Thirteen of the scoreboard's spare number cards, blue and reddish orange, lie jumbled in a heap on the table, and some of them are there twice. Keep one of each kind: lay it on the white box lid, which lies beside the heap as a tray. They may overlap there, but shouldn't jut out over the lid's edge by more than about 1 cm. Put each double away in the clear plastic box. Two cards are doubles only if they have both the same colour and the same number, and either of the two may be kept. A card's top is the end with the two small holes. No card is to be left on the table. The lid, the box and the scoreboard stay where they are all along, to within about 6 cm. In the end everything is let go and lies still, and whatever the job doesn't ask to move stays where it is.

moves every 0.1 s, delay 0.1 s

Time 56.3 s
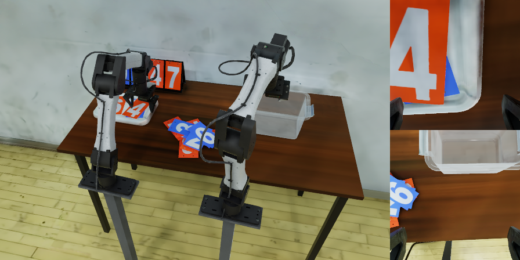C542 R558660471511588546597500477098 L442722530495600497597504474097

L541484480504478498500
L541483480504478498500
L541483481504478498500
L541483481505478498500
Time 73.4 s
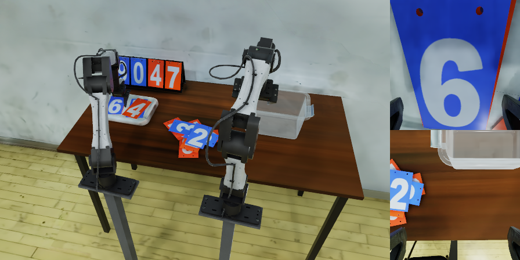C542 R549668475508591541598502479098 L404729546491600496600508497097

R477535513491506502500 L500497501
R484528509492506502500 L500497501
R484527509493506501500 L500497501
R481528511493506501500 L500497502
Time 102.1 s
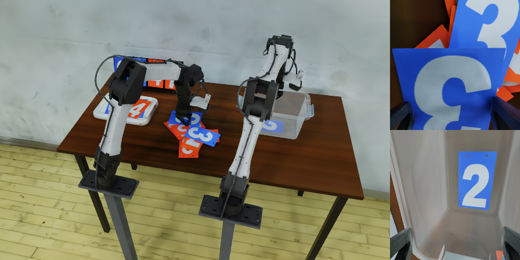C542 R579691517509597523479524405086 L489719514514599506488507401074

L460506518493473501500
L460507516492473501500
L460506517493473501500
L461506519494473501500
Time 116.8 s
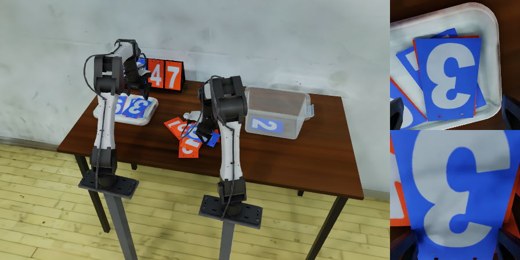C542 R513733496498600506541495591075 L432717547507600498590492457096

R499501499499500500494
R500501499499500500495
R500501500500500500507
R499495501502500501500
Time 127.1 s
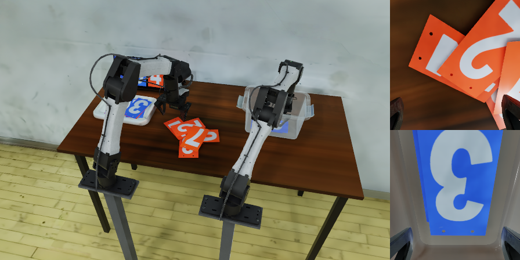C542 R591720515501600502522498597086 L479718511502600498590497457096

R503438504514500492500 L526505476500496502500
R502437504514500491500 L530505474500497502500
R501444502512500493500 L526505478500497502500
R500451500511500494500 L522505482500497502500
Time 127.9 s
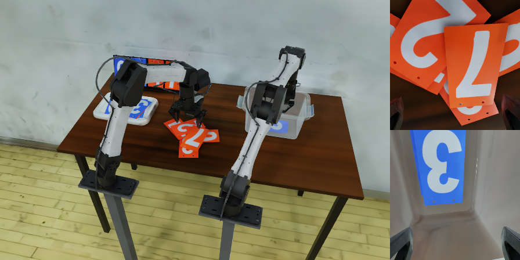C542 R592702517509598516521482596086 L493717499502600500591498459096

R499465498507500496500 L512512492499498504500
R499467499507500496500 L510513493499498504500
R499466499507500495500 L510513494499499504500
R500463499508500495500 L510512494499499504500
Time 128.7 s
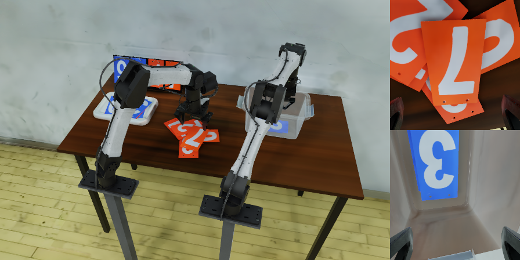C542 R592698517511597519521479595086 L498717495501600500592499461096

R499471499506500496500 L503512499499500503500
R499471498506500496500 L503512499498500503500
R499472498506500496500 L503512498498500504500
R499475498505500497500 L503510498499500503500
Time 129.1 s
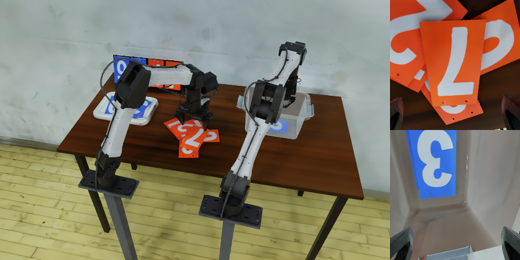C542 R592695517512597522520476595086 L498718495500600499592500461096

R499486499503500498500 L502506499
hold
R500503500
R500503500
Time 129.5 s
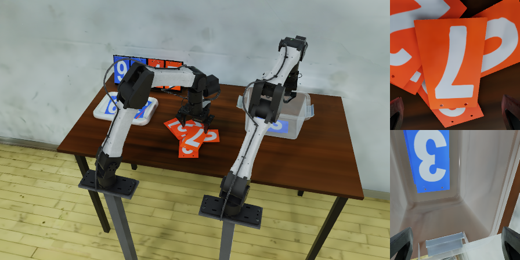C542 R592690516514596525520472594086 L499720495499600499592501461096

R500503500
R500503500
R500503500
R500503500
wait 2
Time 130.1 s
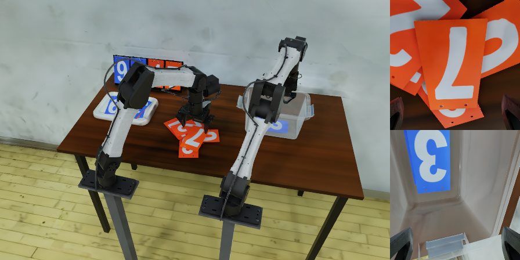C542 R592691516514596525520473594086 L499720495498600499592501461096

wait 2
L498510495502500500500
L496518492503500501500
L492523487503500503500
L491518487503500502500
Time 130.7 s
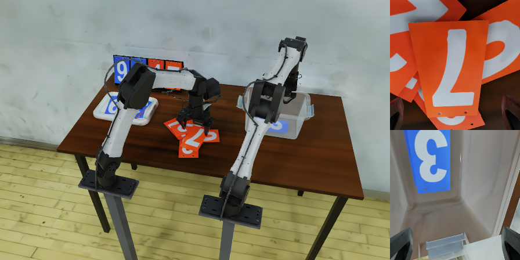C542 R592691516514596525520473594086 L499726494497600501592503461096

L493510491503500501500
L493505494
L496502497
L496502497
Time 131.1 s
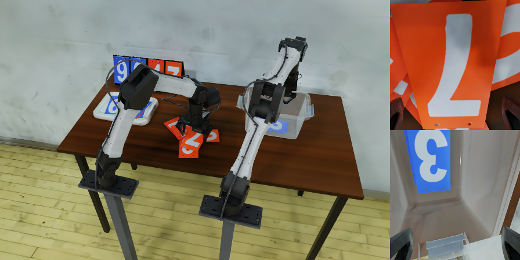C542 R592691516514596525520473594086 L498730492496600503592505461096

L496503496
L495505496
L495505495
L495504495
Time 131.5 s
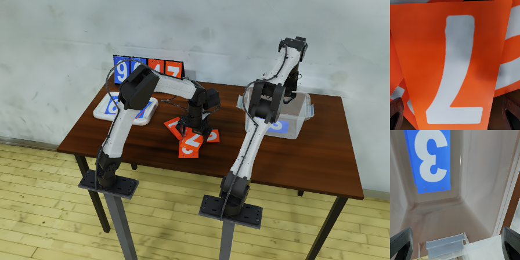C542 R592691516514596525520473594086 L498733492497600503592504461096

L496502496
L496500496
L496500496
L496500496
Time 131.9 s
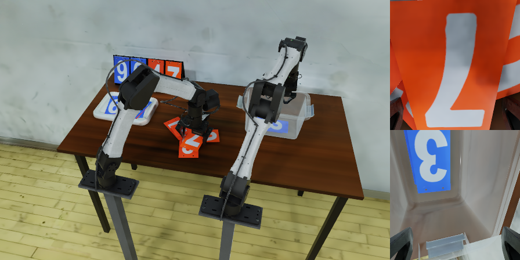C542 R592691516514596525520473594086 L498733492497600503592504461096

L496500496
L497498496
L498498497
L499498497
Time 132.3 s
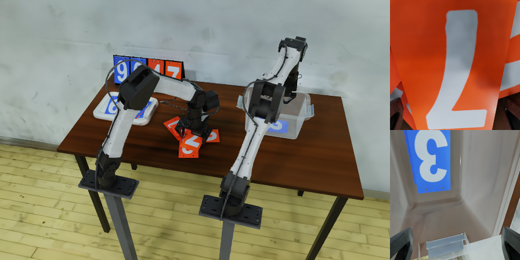C542 R592691516514596525520473594086 L497734492496600504592506461096

L500498498
L501497499
L502497500
L502497500
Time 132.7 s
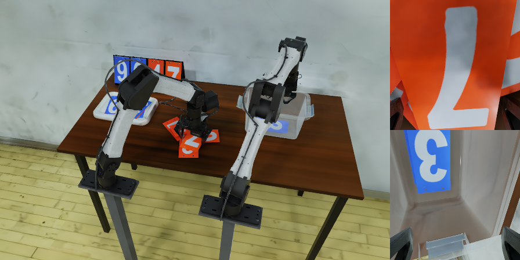C542 R592691516514596525520473594086 L496734491496600504592506461096

L502498500
L502498500
L502498500
L501498501
L501498501
L501499501
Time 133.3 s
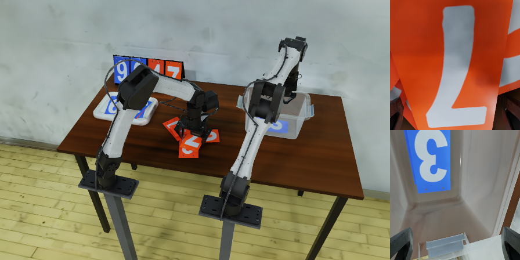C542 R592691516514596525520473594086 L497733491496600503592505461096

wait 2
L501499501501500500495
L501499501501500500495
L501499501501500500494
L500499501501500500494
L500499502501500500494
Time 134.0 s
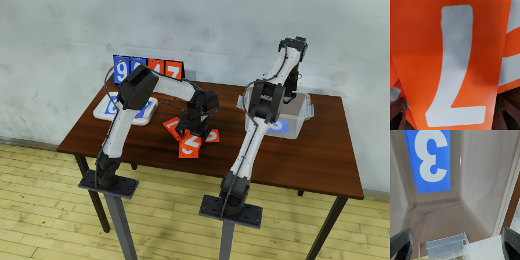C542 R592691516514596525520473594086 L497733491496600503592505461088

L500499501501500500494
L500500501501500500494
L500500501501500500494
L499500501501500501494
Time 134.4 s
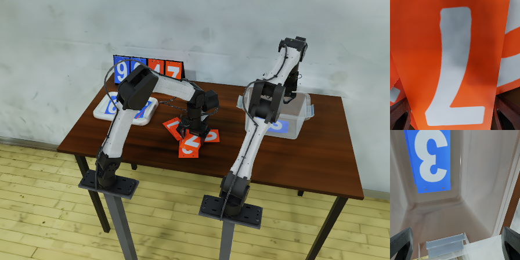C542 R592691516514596525520473594086 L497733491497600504592504461080

L499501500500500501494
L499501500500500501494
L499501500500500500494
L499501500500500500494
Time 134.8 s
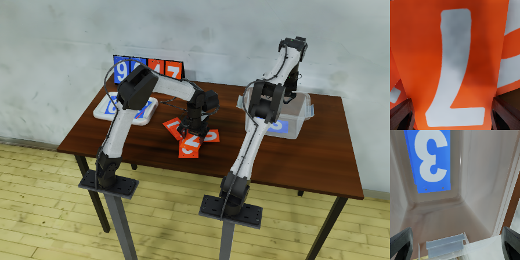C542 R592691516514596525520473594086 L497733491497600504592505461074

L499501500500500500495
L499501500500500500495
L501494501501500499507
L502488501502500497500
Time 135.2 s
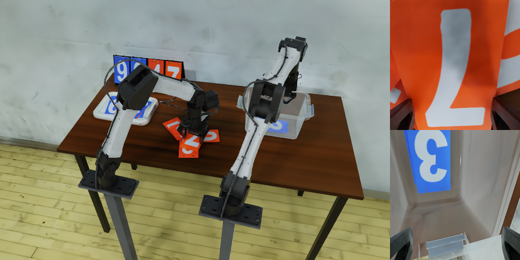C542 R592691516514596525520473594086 L497733491497600505592505461074

L504474503504500494500
L506463504506500491500
L504472503505500493500
L501486501502500497500
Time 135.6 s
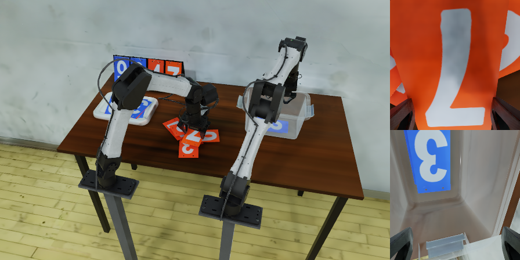C542 R592691516514596525520473594086 L499723493506599511592499461074

hold
L499504499
L499504499
L499504499
L499504499
L499504499
L500504500
L500504500
L500504500
L500503500
L500503500
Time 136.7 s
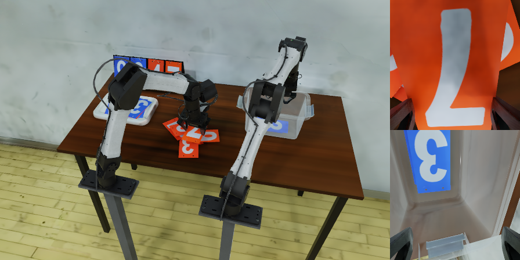C542 R592691516514596525520473594086 L499722493506599511592499461074

hold
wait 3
L488499508
L475499515
L463499519499500501500
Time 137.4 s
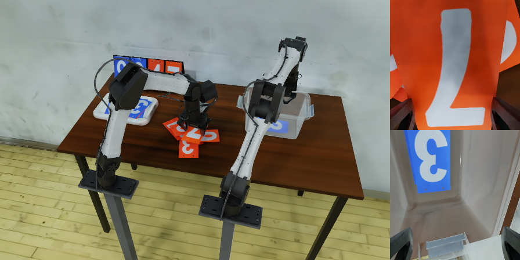C542 R592691516514596525520473594086 L497723494505599510592500461074

L467497515
L470490515500503498500
L469488516500503497500
L463489518500503498500
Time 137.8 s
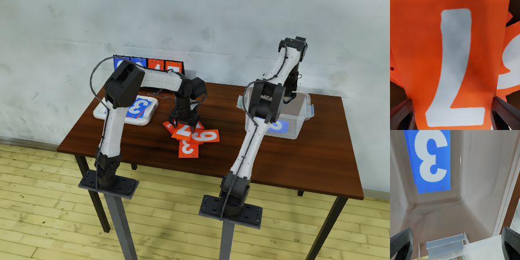C542 R592691516514596525520473594086 L486724501502600508593501463074

L470491513500503498500
L470492511500504499500
L467492512500504499500
L461491516500504499500
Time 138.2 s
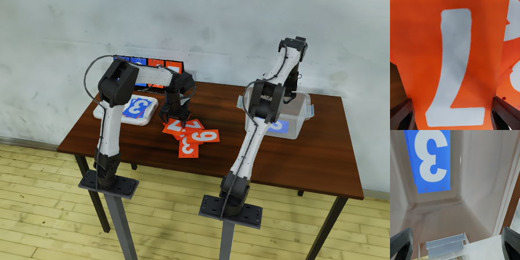C542 R592691516514596525520473594086 L476724507502600507593501464074

L469491512501504499500
L470491511500504499500
L467492512500504499500
L462491516500504499500
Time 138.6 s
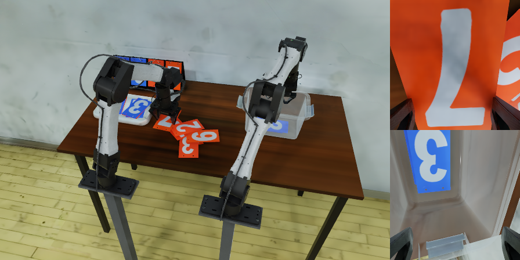C542 R592691516514596525520473594086 L465724513501600506593501464074

L470491513501504499500
L472491513501505499500
L470490517501504498500
L465490521501504498500
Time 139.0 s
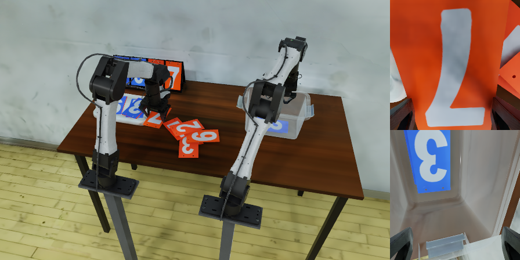C542 R592691516514596525520473594086 L453723517499600504593502463074

L474491519502503498500
L475495518501504499500
L472498518499504500500
L466499521499504500500
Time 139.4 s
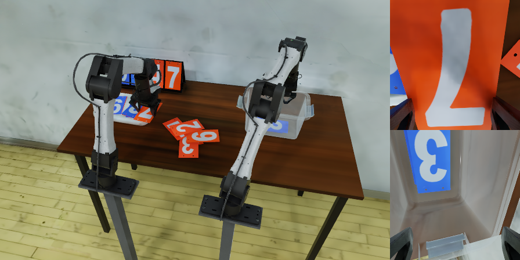C542 R592691516514596525520473594086 L443721524499600504593502463074

L472498517500503499500
L473497517500504499500
L471497519500504500500
L465498523500504500500
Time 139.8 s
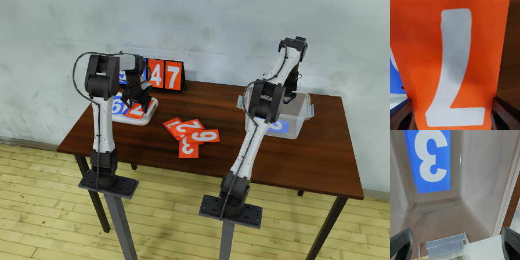C542 R592691516514596525520473594086 L433721530499600503593502463074

L472499517500503500500
L471499517500504500500
L469498518500504500500
L464498522500503500500
